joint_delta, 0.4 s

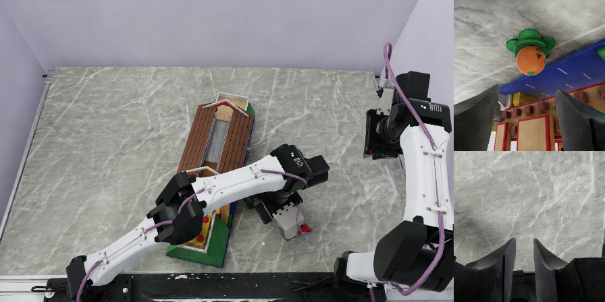R joints -14 77 78 -68 -2 -5, 271 -366 218, 42 -6 -91, -15 -99 0, 19. L joints -70 148 142 -89 -10 80, 240 -115 68, 15 11 -98, -52 85 1, 61. Camera -189 9 974, 52 -4 -85, -2 -100 3

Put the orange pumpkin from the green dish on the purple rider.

R500500500500500500501 L505474390581499503501
